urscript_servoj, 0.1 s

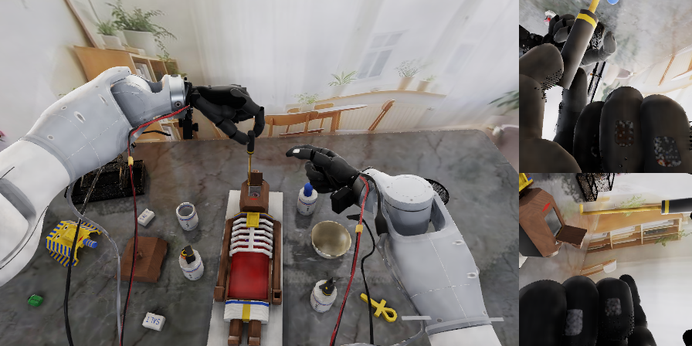R joints -74 -74 82 -83 6 20 30, 555 -90 226, 20 94 29, -71 -6 70, 61, tips -36 -111 220, -19 -185 209, -6 -114 116, 1 -118 100, 4 -112 83. L joints 17 -70 -16 -39 -2 -54 -20, 560 -6 295, -61 -56 -57, 69 -73 -2, 12, tips -6 158 190, 0 165 181, -14 134 98, -5 130 90, 3 129 80. Camera 98 -12 714, 66 -1 -75, -1 -100 0
servoj([-1.2977, -1.2870, 1.4389, -1.4568, 0.1110, 0.3553, 0.5303]) # right
rq_move(91) # right
set_thumb([-0.036, -0.111, 0.220]) # right
set_index([-0.019, -0.185, 0.209]) # right
set_middle([-0.006, -0.114, 0.116]) # right
set_ring([0.001, -0.118, 0.100]) # right
set_little([0.004, -0.112, 0.083]) # right
servoj([0.2994, -1.2242, -0.2723, -0.6890, -0.0304, -0.9379, -0.3436]) # left
rq_move(221) # left
set_thumb([-0.006, 0.158, 0.190]) # left
set_index([0.000, 0.165, 0.181]) # left
set_middle([-0.014, 0.134, 0.098]) # left
set_ring([-0.005, 0.130, 0.090]) # left
set_little([0.003, 0.129, 0.080]) # left

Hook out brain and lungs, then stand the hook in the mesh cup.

servoj([-1.3058, -1.2376, 1.4063, -1.4688, 0.0619, 0.2203, 0.5607]) # right
rq_move(84) # right
set_index([-0.019, -0.184, 0.209]) # right
servoj([0.3132, -1.0895, -0.2631, -0.9737, 0.1215, -0.8391, -0.2558]) # left
rq_move(255) # left
set_thumb([-0.007, 0.158, 0.190]) # left
set_index([0.000, 0.166, 0.181]) # left
set_middle([-0.013, 0.134, 0.098]) # left
